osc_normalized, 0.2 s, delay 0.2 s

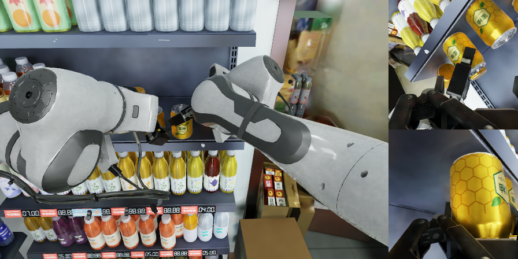R 520 170 69, 34 69 -64, -89 46 2, 65. L 395 194 143, 81 -15 -57, 50 68 53, 89. Camera -108 2 474, 81 16 -57, 19 -98 0

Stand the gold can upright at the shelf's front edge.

[0.006, 0.012, -0.022, 0.000, 0.000, 0.000, 0.42, 0.000, 0.000, 0.000, 0.000, 0.000, 0.000, -1.00]
